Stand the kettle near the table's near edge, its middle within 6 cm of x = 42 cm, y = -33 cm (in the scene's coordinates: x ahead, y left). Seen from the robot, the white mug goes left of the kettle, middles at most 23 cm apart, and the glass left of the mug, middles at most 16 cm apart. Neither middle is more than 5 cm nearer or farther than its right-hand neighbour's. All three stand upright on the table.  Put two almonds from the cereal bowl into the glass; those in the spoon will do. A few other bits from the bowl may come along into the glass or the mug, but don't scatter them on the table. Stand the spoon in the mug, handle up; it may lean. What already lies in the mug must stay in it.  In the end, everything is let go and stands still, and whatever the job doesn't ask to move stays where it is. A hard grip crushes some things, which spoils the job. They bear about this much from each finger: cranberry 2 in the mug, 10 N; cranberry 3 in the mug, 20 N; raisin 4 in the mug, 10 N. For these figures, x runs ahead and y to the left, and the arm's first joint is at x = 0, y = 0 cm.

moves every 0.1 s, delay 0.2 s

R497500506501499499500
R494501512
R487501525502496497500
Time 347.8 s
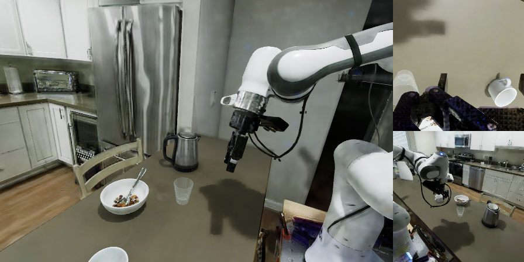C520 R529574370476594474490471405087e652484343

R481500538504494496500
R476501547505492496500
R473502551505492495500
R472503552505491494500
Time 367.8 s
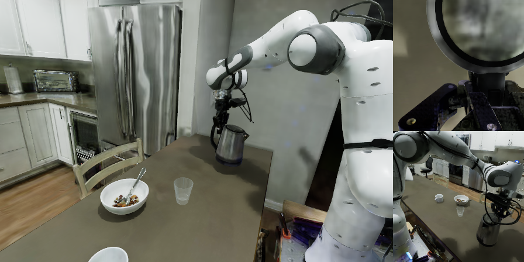C520 R540587483504600496442499419025e583486380

R503515497500505501490
R500511499501504501490
R499509500501504501490
R499507499501503501490
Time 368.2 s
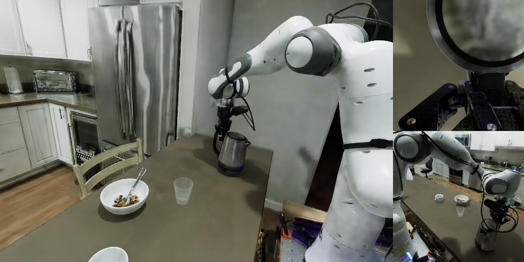C520 R542596483504600496440500420025e581487381

R499504499500503501490
R499499499500503502490
R500498499500503502490
R500501499500503502490
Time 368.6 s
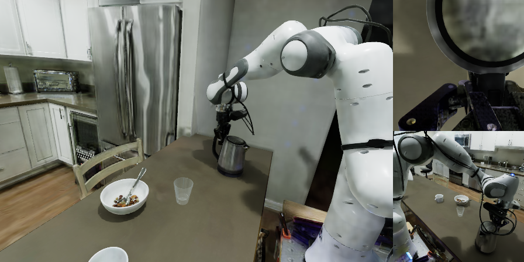C520 R542600483505600497439500420025e580488382

R499504499500503502490
R499507499500503502490
R500508498
R501506498
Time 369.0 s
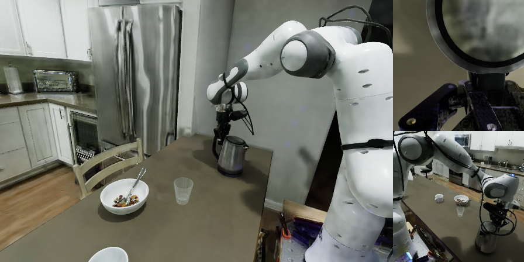C520 R542601483504600497439500421025e580488382

R502505497
R502504496
R502503496
R502503496
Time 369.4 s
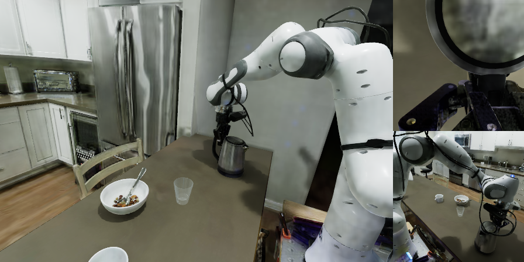C520 R541602484503600497438500421025e579488382

R502503496
R502503496
R502503496
R502503496
R502503496
R502503496
R502503496
R502503495
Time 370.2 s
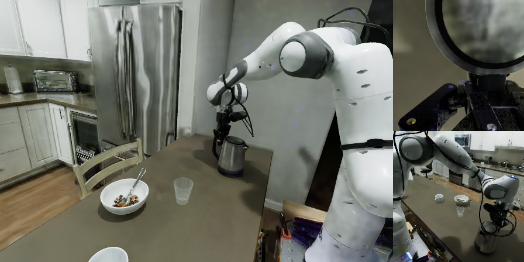C520 R541602484502600497438499422025e579488382

R502503495
R502503495
R501503496
R501503496
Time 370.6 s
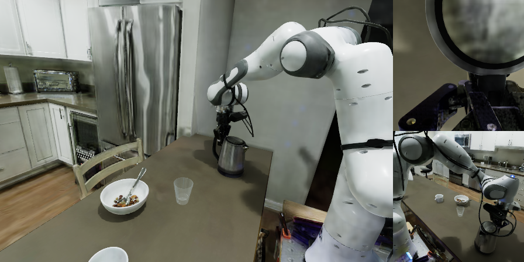C520 R542602484502600497437499422025e580488382

R501502496499500499530
R501502496499500499530
R501502496499500499531
R500498499500500499522
R498493503501500500512
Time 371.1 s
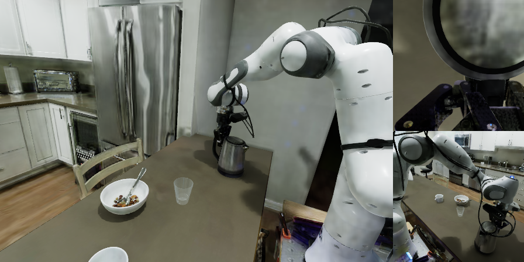C520 R543604482503600496437498422043e580488382

R497492504
R496485505
R495479506
R490458510
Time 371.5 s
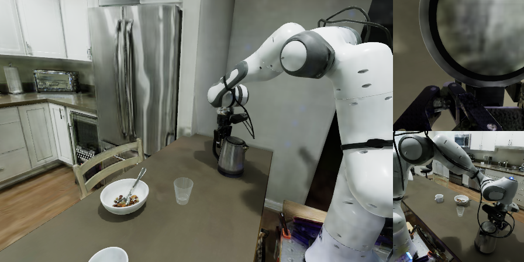C520 R543604482503600496437498422056e580488382

R487439512
R480434499
R477436485500499497500
R477457470500499496500
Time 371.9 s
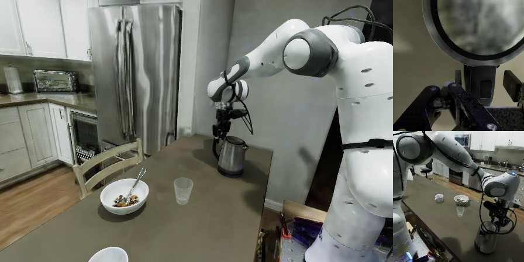C520 R538593484500600497437497422056e582486380

R477476460501499496500
R480491456501499496500
R483499454501499496500
R484501455501499497500
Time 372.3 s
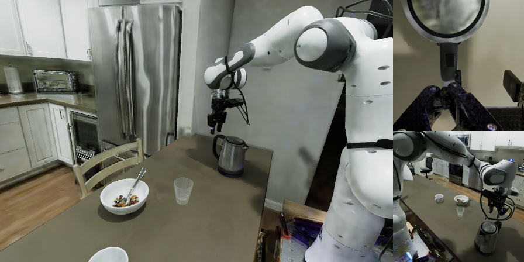C520 R531584476500600497438498422056e585483376

R485500457502499497500
R484499458503500498500
R484498458503500498500
R483498458503499499500
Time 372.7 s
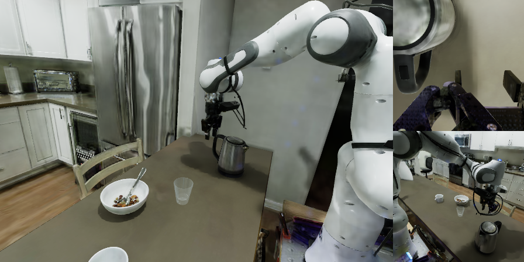C520 R524587462502600496438499421056e587481371

R483499458503499499500
R483499459503499499500
R484499460504499499500
R483499460504500499500
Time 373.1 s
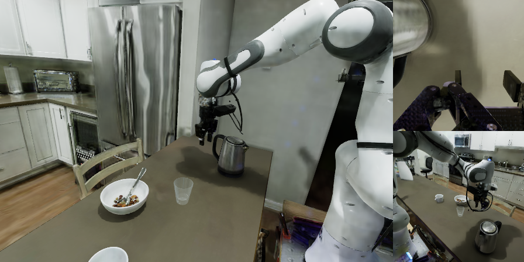C520 R517589447503600497439499421056e591478367

R483499460504500499500
R483499461503500499500
R483499462503499499500
R482500462503499499500
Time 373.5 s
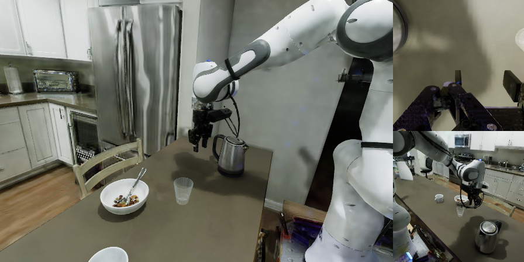C520 R510590433503600498439500421056e593477364

R482500463504499499500
R482500463504500499500
R482500463504500499500
R482500464503500499500
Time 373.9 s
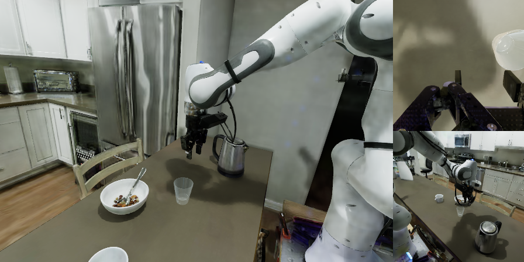C520 R504592420503600499439501420056e593477361

R481500464503499499494
R481500464504499499494
R480501464504499499500
R479501464504500499500
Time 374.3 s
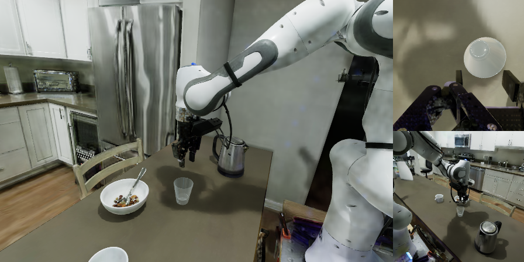C520 R498594407503600500440502420049e593477359

R479502465504500498500
R478503466504500498500
R477504467504500498500
R475505467504499498500
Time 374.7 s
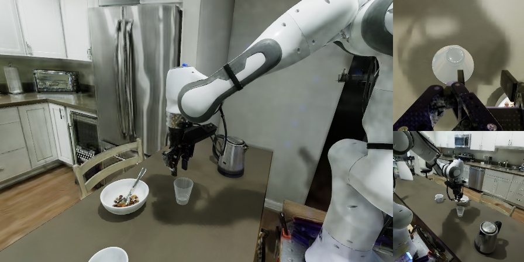C520 R492595393503600501440503420049e591477357

R473505468504499499500
R471504469504499499500
R470504468504500499500
R470504468504500498500
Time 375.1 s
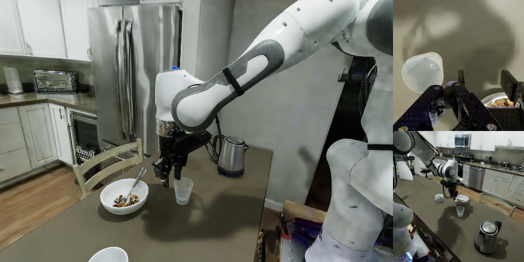C520 R487597380503600501441503419049e589477355

R469505467504500498500
R468505467504500498500
R468505467504500498500
R468505467504500498500
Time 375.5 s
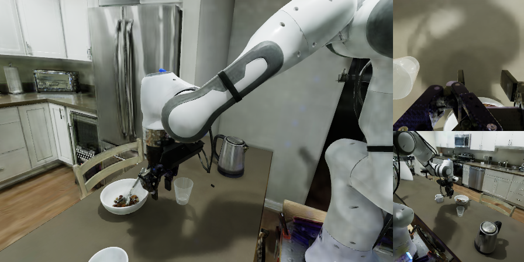C520 R481599367503600502441504419049e584479352

R468505466504500498500
R469505466504499498500
R469505465505499497500
R470505465505500497500
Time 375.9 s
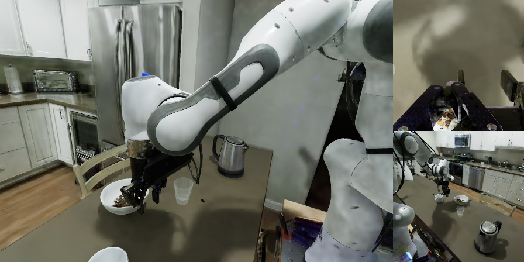C520 R474601355503600503441504419049e579481349

R470505465505500497500
R471505465505500497500
R471505466505500496500
R471504466505500496500
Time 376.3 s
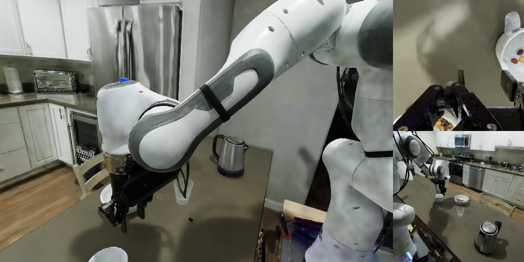C520 R467603341502600504442504419049e573485346

R471504469505500496500
R473504473505499497500
R477503479505499497500
R480502484505500497500
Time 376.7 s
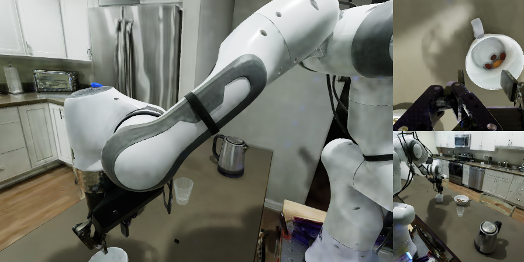C520 R461604329503600504442505419049e567489342

R483501489505500497500
R485500492505500497500
R488500496505500497500
R490499497505500497500
